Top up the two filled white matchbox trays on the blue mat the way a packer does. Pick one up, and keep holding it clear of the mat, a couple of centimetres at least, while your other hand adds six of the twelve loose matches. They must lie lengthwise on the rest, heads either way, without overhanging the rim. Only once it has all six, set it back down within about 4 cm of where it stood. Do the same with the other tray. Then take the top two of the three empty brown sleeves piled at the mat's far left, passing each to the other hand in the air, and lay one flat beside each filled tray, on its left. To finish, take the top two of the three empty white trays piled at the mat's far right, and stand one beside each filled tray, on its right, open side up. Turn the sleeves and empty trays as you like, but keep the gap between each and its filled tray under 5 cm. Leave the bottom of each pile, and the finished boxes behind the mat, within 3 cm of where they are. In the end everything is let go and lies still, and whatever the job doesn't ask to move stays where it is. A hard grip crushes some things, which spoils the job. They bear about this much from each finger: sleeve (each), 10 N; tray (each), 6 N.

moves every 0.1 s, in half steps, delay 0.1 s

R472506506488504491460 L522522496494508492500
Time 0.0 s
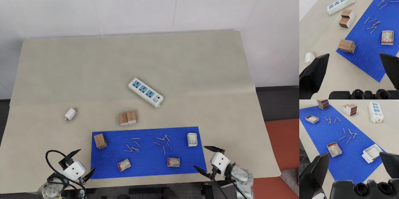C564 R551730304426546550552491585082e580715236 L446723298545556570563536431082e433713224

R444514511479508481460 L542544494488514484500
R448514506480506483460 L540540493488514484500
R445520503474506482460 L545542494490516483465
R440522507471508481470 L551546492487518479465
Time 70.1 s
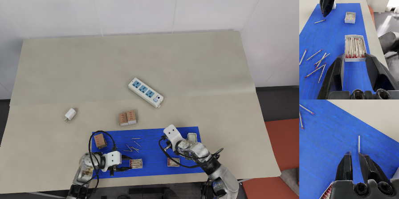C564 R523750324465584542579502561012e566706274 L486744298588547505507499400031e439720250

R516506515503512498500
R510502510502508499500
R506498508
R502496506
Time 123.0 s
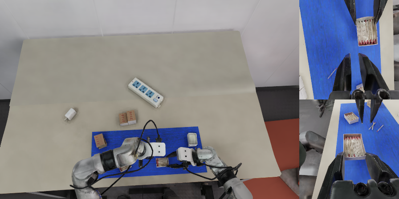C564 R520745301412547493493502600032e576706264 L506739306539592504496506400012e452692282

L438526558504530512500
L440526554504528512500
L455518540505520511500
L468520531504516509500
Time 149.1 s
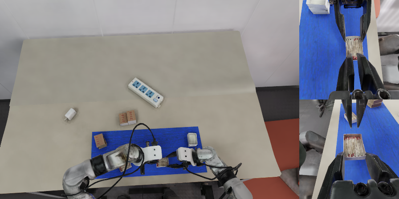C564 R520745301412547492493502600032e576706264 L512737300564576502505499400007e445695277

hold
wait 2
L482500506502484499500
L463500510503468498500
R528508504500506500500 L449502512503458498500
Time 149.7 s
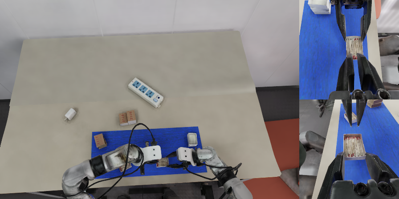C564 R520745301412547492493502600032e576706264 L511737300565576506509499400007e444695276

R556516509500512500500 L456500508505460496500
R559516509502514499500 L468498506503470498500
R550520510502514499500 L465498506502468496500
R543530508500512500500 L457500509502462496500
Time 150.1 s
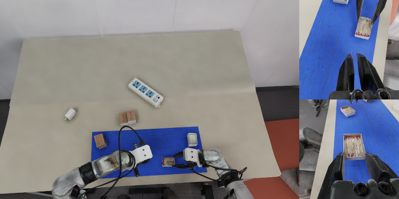C564 R527748302412548498499502600032e577707262 L503737302563575522531502405007e437695270

R532534506500510500500 L448502511504456495540
R520530503501508502500 L452498513506456495540
R511522502 L451498514506454495529
R506518498500504500500 L451498514505454496511
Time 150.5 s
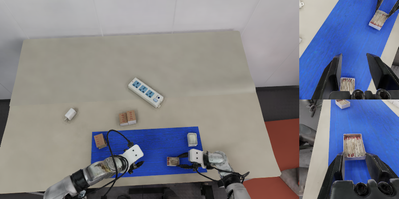C564 R532753303412547503504502600032e576710261 L494737304556573540555504416043e432695263

R503512498499502498515 L448500514504454495500
R503508498499502498515 L448500514504454495500
R502506499499500498509 L446502515504452495500e487506465
R502504499 L449500515505452496500e490508470
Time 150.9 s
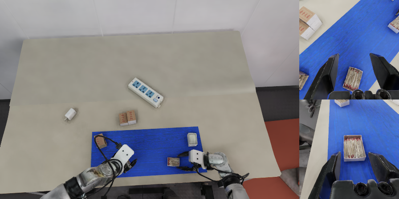C564 R532754303412547504505502600045e576711261 L485737307544571555576504435050e429694256

R500504497 L446502515505452496500
R500504497 L447498516508454497500
R500504497 L443502514505452496500
L445502513505452496500
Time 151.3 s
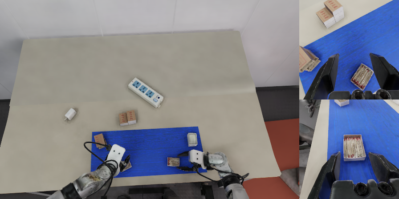C564 R532754303412547504505502600046e575711261 L477737310528568568591505458050e428695252

L442504513505452496500
L442508513503452498500
L442508513503452498500
L442510513503452498500
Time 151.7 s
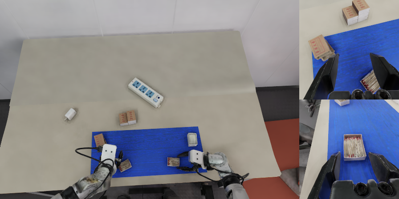C564 R532754303412547504505502600046e575711261 L468737312509565575599503485050e427696250

L458510506502466499500
L462510506502470499500
L461512504500470500500
L459514505500470500500e505528494
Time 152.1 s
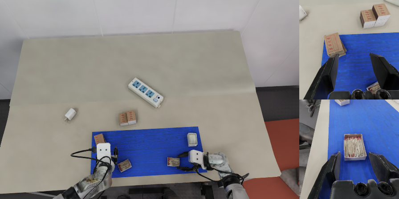C564 R532754303412547504505502600046e575711261 L462737315494563577600502506050e428699250

L471512501498480501500e504524492
L476510501501482502500
L474508502501484504500
L474512502501482502500
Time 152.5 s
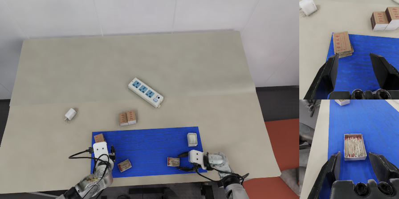C564 R532755303412547504505502600046e575711261 L458739316486563576598500518050e429703250

L474512502500482503500
L476512501501482502500
L477512499501484504500
L483508500501490504500
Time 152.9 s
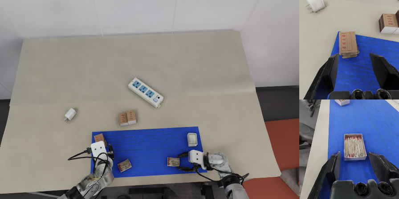C564 R532755303412547504505502600046e575711261 L455740316479563575596499528050e430706250

L488508497501496504500
L492506496
L494506495
L494506495
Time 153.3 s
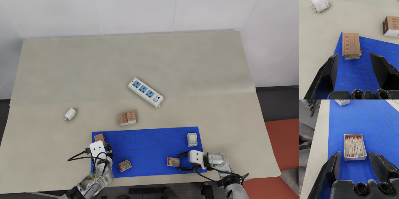C564 R532755303412547504505502600046e575711261 L454740317476562575595499531050e430706250

L494508495
L496506495
L498504497
hold
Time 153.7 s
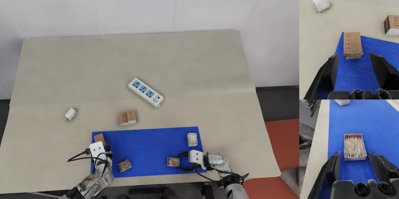C564 R532755303412547504505502600046e575711261 L453741316475562574595500531050e430706249

hold
hold
R492474503 L496508508
R484446505500498497500 L493516518500498500500
R463432507500496493500 L493518520
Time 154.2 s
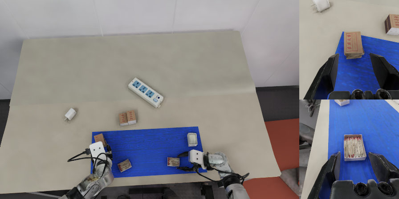C564 R532753303413548504505502600046e576709261 L453742317475562574595500531050e430707250

R443430510498492491500 L496514518
R438438511497492490500 L496512515
R436448510496492488500 L497508512
R434456511498494487500 L498508511
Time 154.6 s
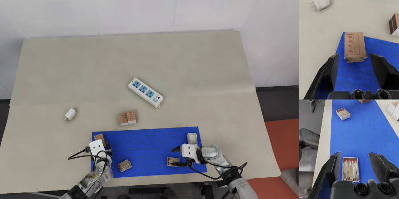C564 R523741305416554500500501600046e578702264 L451745319474562574595501533050e431708251

R437460512498494487500 L502506509
R455474506497496492500 L503504508
R462482506498498494500 L502500506
R463486507499498496500 L502500506
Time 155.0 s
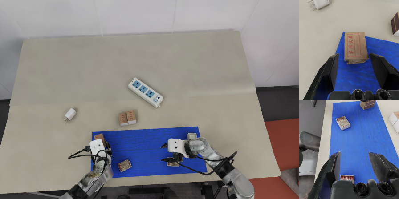C564 R514736307420560496496502600046e575698270 L451746320474562574595501533050e432709251

R460484510499496496500 L504500505
R470486510499498496500 L504500505
R475488511 L504498505
R480488510500500497500 L504498505
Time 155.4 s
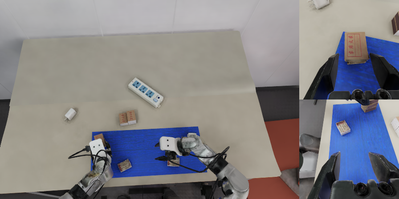C564 R508734308422563494494503600046e571698274 L451747320474562574595501533050e432709251

R480488507502498499500 L504498505
R482488506502498499500 L504498505
R482488506503498498500 Le504510499
R486490508 Le506510498
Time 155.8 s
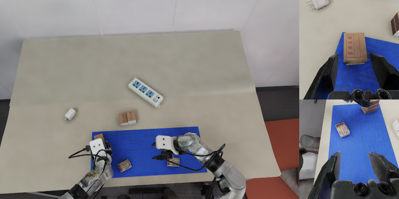C564 R505734308424564493493503600046e569697276 L451747321474562574595501532050e432710251

R490490507 L498498504500498500495
R495492506 L494500502500498500495
R496490505 L497504500500500500495
R496490505 L500502500500500500495
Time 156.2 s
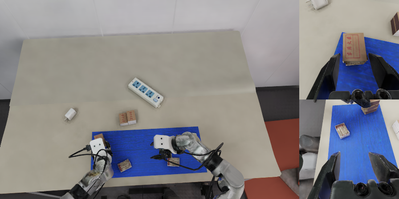C564 R504734309424565493493503600046e568697277 L451747321475562574595501532045e433711251

R496490505 L499502498500500500495
R496492505 L499502498500498500495
R498494504 L502502499500500500495
R500496503 L500500500500500500495
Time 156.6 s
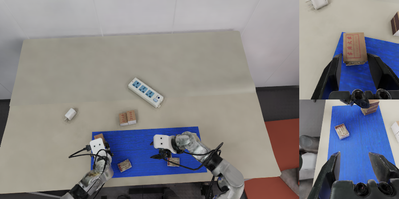C564 R504733309424565493493502600046e568697277 L451747321475562574595501532039e433711251

L500500500500500500495
hold
hold
hold
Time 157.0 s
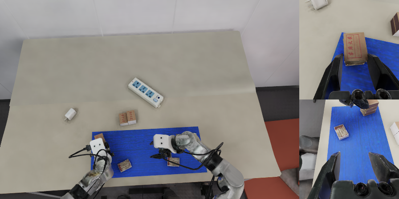C564 R504733309424565493493502600046e568697277 L451747321475562574595501532036e432711251

L508488497499506498509
L512474493500514500500
L525470489499528498500
L533476488498540497500
L537482486498546497500
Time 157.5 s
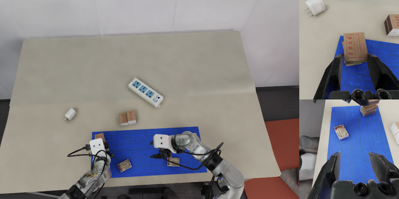C564 R503733309424565493493502600046e568697277 L453743320481561577597502522036e431707250

L538486484498546497500
L539488486499546496500
L539490486499546496500
L538490487500546500500
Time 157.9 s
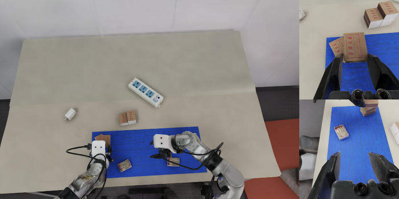C564 R503733309424565493493502600046e568697277 L458741318503563578600500495036e428700247

L538492487500546500500
L537494486500546500500
L533492488500546500500
L530494490500544500500e500496500
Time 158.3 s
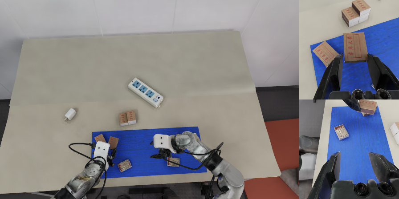C564 R503733309424565493493502600046e568697277 L465739315526563574595499467036e427696247

L530496490500544500500e501502502
L528496491501544502500
L527498490501544502500
L530498490501544502500
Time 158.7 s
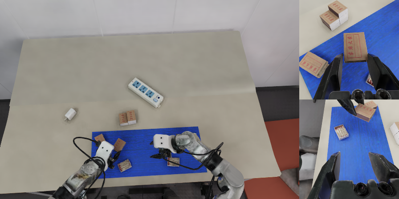C564 R504733309424565493493502600046e568697277 L471738313545562564582499443036e427696247

L531502487498544501500
L531504487498544501500
L529506489497544502500
L531506487497544502500
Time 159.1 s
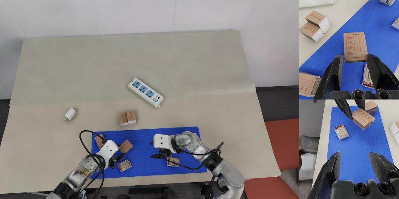C564 R504733309424565493493502600046e568697277 L477738311561562550563500423036e428697250

L532504489498544501500
L529506489498544501500
L530504490498544501500
L531504492498544501500
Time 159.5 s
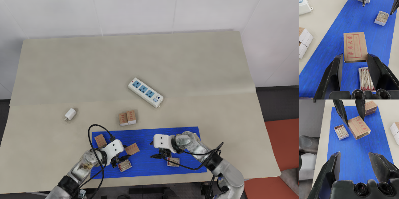C564 R504733309424565493493502600046e568697277 L484738309572562531540499408036e430699256

L528504491498542501500
L518504494498528501500
L513504498498518501500
L516500498500512500500
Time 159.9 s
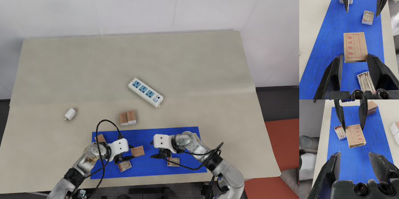C564 R504733309424565493493502600046e568697277 L488738308577562514519499402036e433702261

L520498500499512498500
L517496500500512500500
L517496500500512500500
L517496500502512499500
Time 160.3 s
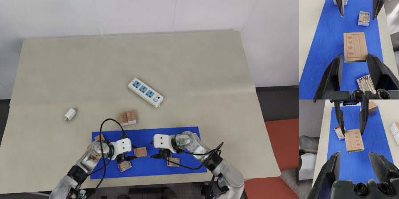C564 R504733309424565493493502600046e568697277 L491739308578563508512498401036e435703264

L513496501500508497500
L507496502
L504496502
L504494502
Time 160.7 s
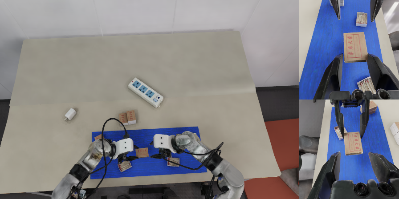C564 R504733309424565493493502600046e568697277 L493739307578562505508498400036e436703265

L504494502
L504494502
L504494502
L503496500
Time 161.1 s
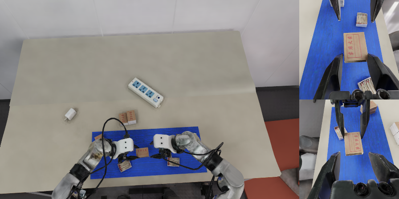C564 R504733309424565493493502600046e568697277 L493739308578562505508499400036e436703265

hold
hold
hold
R491510502500496500500
R484516502
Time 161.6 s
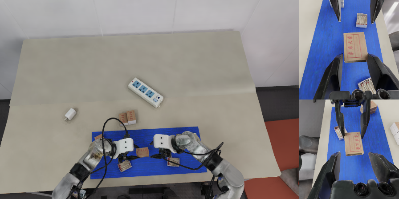C564 R503733310424565493493502600046e567697277 L493738308578562505508499400036e436703265

R483522500499494498500
R486520498499492498500
R489520498499494498500
R490518500
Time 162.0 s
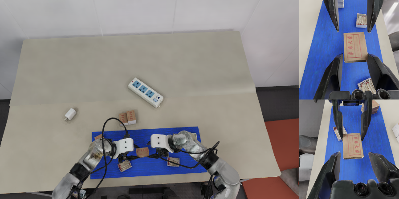C564 R501735310424565491490502600046e565699279 L493738308578562505508499400036e436703265

R490518497
R490518497
R492514496
R496510498500498500495
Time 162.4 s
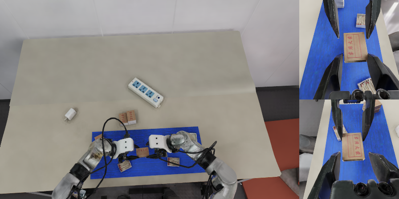C564 R499738310424565490489502599046e563700279 L493738308578562505508499400036e436703265

R498508497500498500495
R498508497500498500495
R496506495499498498495
R496506495499498498495
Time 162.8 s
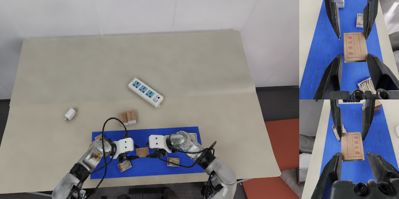C564 R499738310424564490489502599040e563700279 L493738308578562505508499400036e436703265

R498506497499500498495
R498504497499500498495
hold
hold
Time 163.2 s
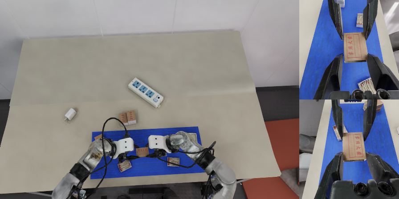C564 R499739310424565490488502599036e563701279 L493738308578562506508499400036e436703265

hold
R499502498500500500509
L500500500500502500514
L500500500500500500514
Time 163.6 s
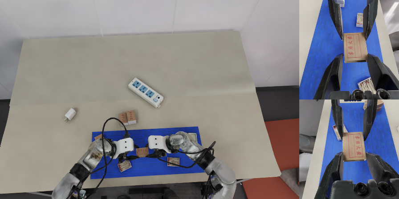C564 R499739310425565490489502599036e563701279 L493738308578562505508498400039e436703265

L500500503500498500509
L498504504
L497502502
hold
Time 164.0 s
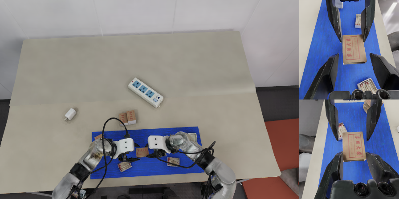C564 R499739310425565490489502599036e563701279 L493738307579562504507499400050e436703265

hold
L472490499
L448478496
R520506493 L446480500500484500500
R538516484500502500500 L461490504502470499500
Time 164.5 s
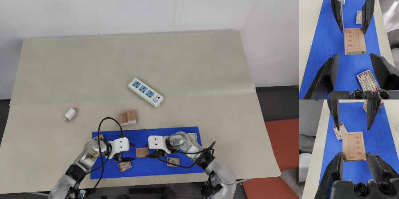C564 R499739309425565490489502599036e564701279 L487737308578563506509498400050e434701263

R554528475 L475498503502464499500
R559534472501504502500 L482496506503466498500
R554532475 L486496508502470499500
R543534481504502502500 L480498507502466499500
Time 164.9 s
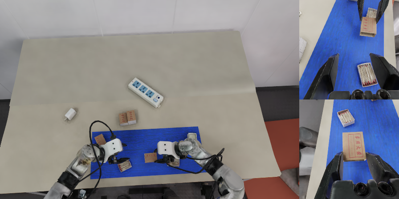C564 R509745305424565491491504600036e570703273 L482737308575563522529498404050e430698257

R535536487504502502500 L476500508502460499500
R525534494 L473500507502456499500
R518530497 L476498508502456499500
R510522500 L474500509502456499500
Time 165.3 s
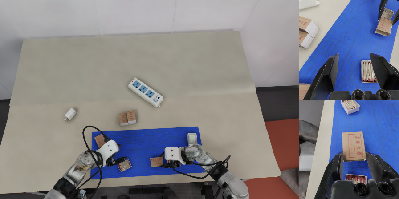C564 R514751303423564492492502600036e573705269 L477738309567563540552499415050e428696252

R506520498 L473500510502456499500e494500472
R504512499499502498514 L473500510502456499500e495504474
R503508498499502498514 L472500509502454499500
R503506498499502498508 L473498510503454500500
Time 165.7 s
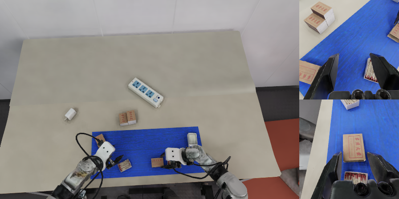C564 R515753303423564493492501600045e572706269 L472739311553563556573498432050e427696247

R502506496 L472502509503456500500
R505506496 L472502509503456500500
R505506496 L472502509502454499500
R503504498 L474502509502454499500
